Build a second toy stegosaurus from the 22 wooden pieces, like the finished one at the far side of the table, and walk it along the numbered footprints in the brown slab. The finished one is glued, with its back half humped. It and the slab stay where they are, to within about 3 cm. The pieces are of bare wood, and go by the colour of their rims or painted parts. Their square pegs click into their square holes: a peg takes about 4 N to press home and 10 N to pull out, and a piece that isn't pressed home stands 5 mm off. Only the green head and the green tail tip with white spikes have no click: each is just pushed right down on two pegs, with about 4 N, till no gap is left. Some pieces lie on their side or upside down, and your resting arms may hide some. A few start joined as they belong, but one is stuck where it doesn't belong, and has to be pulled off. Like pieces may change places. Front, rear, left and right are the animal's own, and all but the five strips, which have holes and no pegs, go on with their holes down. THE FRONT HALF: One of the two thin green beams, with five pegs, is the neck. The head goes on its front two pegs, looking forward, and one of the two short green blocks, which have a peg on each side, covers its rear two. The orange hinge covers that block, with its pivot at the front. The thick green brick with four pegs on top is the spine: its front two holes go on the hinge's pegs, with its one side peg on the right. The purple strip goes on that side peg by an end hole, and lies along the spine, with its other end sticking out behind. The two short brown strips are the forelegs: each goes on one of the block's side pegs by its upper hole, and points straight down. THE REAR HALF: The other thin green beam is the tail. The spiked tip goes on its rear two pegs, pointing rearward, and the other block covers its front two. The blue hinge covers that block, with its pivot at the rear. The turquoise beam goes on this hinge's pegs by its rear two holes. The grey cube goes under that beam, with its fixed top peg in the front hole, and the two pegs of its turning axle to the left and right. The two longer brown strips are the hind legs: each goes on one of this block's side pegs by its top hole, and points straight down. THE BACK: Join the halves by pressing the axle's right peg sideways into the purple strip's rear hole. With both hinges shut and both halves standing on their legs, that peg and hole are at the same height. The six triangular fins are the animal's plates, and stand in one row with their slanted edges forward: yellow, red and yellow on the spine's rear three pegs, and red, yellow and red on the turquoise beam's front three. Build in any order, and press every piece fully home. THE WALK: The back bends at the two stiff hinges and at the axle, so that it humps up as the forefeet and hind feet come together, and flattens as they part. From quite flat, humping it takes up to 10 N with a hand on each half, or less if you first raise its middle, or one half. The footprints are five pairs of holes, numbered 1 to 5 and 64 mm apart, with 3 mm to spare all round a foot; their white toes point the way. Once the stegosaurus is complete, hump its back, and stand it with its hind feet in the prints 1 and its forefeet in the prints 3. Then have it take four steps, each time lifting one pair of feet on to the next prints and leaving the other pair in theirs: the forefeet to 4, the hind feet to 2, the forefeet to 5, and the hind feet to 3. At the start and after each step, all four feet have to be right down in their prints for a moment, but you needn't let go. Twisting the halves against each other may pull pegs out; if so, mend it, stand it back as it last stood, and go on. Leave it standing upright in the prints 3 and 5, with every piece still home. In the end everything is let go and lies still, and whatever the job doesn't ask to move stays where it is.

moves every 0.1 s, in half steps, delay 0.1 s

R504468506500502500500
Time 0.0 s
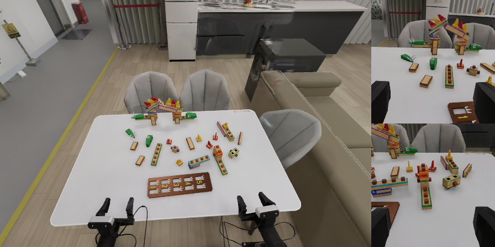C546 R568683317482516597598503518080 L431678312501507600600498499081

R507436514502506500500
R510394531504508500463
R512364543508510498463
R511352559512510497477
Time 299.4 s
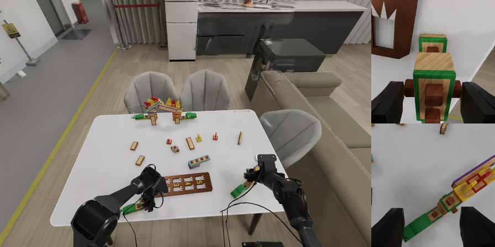C546 R576669339500574567600499501051 L450712321475596492532500405054

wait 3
L500502500
L500504500
L502506502
L502508502
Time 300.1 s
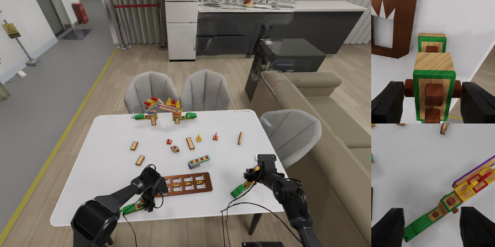C546 R576669339500574567600499501051 L449712321475596491532500405054

L504510502
L504512504
L504514506
L506516506
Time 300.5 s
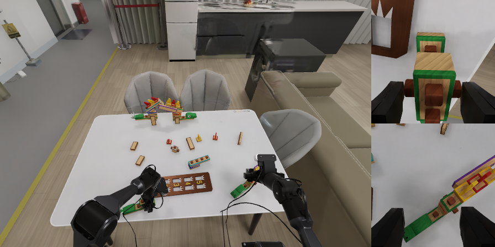C546 R576669339500574567600499501051 L449713320475596491531500405054

L504514506
L504512504
L504510504
L504510506
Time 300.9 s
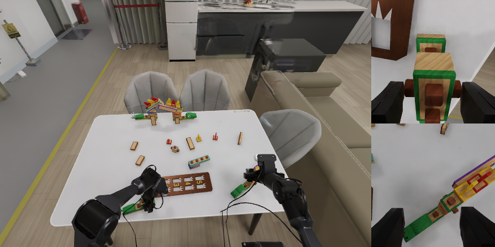C546 R576669339500574567600499501051 L449713320475596491531499405054

L504512506
L504512506
L504510504
L504508502
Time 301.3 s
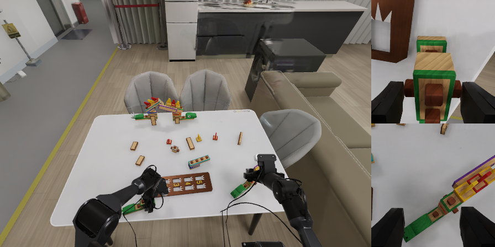C546 R576669339500574567600499501051 L450714321475596491531500405054

L502510502
L502510504
L504510504
L504506504
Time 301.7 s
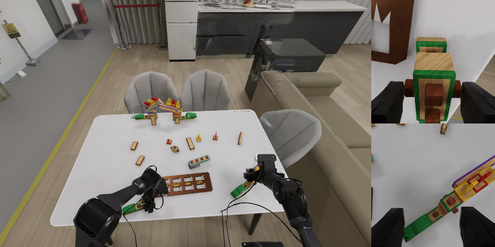C546 R576669339500574567600499501051 L450715321475596491531500405054

L502506504
L502506504
L504506504
L504506504
L502506504
L502506504
